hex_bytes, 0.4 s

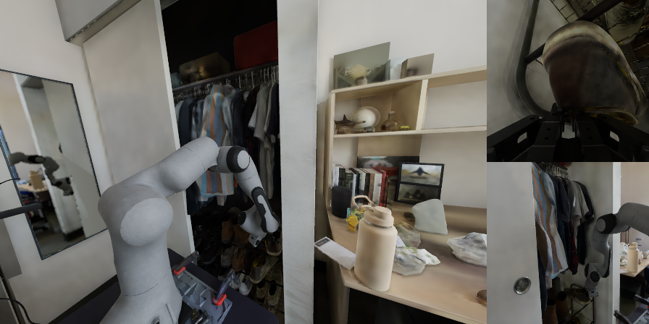R 164 656 801, 61 72 33, -48 0 88, 8. Camera 494, -1 17 99, 100 7 0

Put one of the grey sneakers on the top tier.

7FA7FC7FF7E68087F9B63
